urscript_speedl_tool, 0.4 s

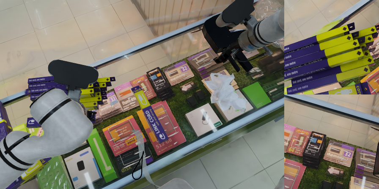R 255 642 428, -16 94 31, 72 -10 68, 39. L -175 641 231, -16 92 34, 97 22 -13, 30. Camera 743, 0 91 41, 100 0 0

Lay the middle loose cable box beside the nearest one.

speedl(in_tool([0.031, -0.086, 0.003, 0.07, 0.02, -0.20]), a=5) # right
rq_move(90) # right
speedl(in_tool([-0.053, -0.138, -0.010, 0.01, 0.06, 0.45]), a=5) # left
rq_move(137) # left
